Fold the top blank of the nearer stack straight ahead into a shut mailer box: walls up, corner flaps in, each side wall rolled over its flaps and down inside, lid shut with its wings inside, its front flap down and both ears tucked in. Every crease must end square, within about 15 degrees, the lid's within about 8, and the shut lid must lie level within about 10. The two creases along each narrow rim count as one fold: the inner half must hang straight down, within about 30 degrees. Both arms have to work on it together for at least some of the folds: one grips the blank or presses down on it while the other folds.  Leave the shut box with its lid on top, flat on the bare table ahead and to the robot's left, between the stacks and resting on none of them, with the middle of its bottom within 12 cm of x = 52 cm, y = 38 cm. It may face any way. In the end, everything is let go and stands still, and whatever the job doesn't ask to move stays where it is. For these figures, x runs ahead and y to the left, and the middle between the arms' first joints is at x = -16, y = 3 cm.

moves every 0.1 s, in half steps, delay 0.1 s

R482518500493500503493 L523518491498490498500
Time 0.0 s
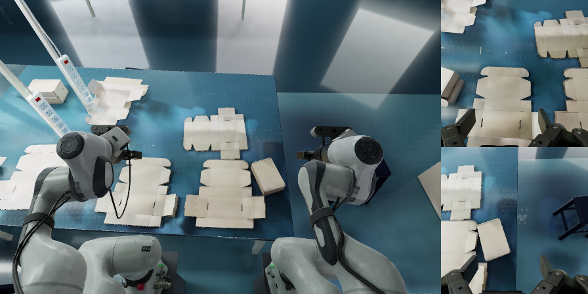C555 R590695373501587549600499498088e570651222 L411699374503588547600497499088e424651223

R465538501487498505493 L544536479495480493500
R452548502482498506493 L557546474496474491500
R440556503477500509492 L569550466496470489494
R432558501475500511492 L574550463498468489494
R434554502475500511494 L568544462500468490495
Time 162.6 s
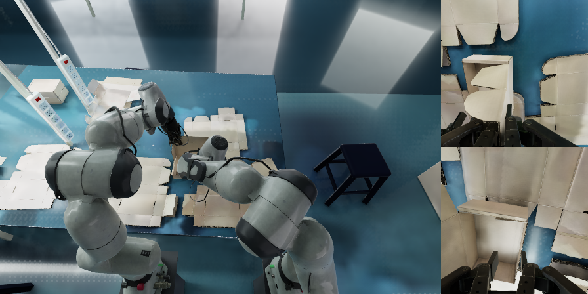C555 R473762393467593518509522403036e535634297 L453744421526596495506504600003e425629317

R563462456532460521500
R566458461532460521500
R567458464534460522505
R569458466535460520505
R565458467535460520506
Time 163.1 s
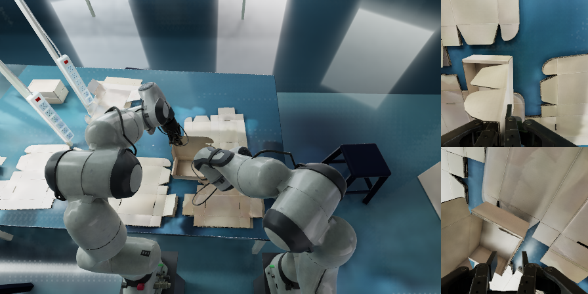C555 R484759390453584526530543415041e550627299 L453744421526597495507504600003e425629317

R560458470535460518500
R552458477535460520500
R543458483534460522500
R541458499534462524500
R541458511536462524500
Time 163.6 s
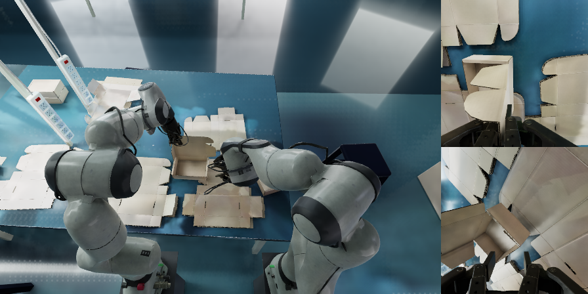C555 R496754389440574529546562436045e566624300 L453744421526597495506504600003e425629317

R541458527536462522506
R541460538536462520506
R539464547537460518507
R535468557539460517500
R530474570540462515500
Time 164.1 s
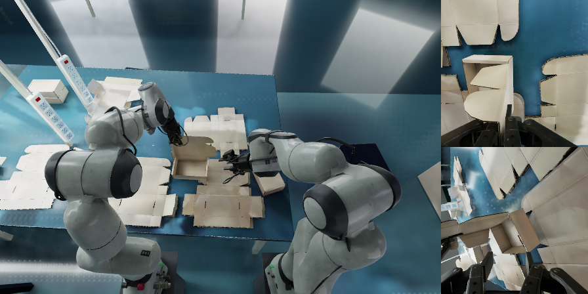C555 R505748396424559527548579463051e573624302 L453744421526597495506504600003e425629317

R528484580539462511500
R518498584539462507500
R510508584540460503500e370552590
R498518575527470506500e387560596
R485520566513478513500
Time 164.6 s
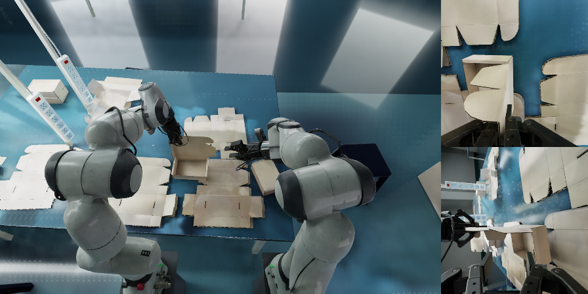C555 R510741409412543520543590493052e560628311 L453744421526597495506504600003e425629317

R478514561504486519500
R476506562503492523500
R470500561502496527500
R465496558502496529500
R463494555501498531500
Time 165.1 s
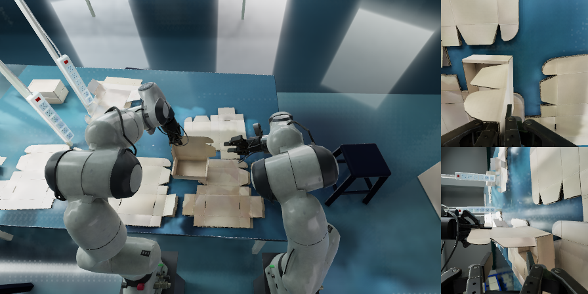C555 R508743417406533511533594497052e549639325 L453744421526597495506504600003e425629317

R461494555499498531500
R445496547501500535500
R425496541502500539500
R415496533503502544500
R412498526503502544500e490564555
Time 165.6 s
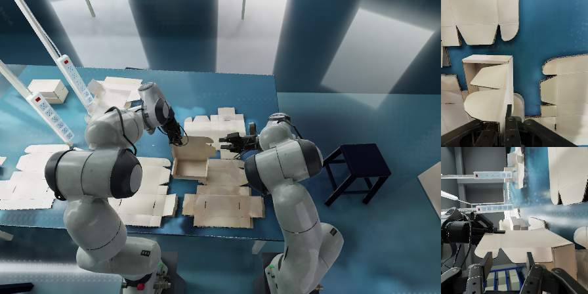C555 R499743422401514507514599495052e545648336 L453744421526597495506504600003e425629317

R437498509505502532500e497538534
R458494495508504520500
R479484483510506512500
R485476474510508510500
R491476477508510508500
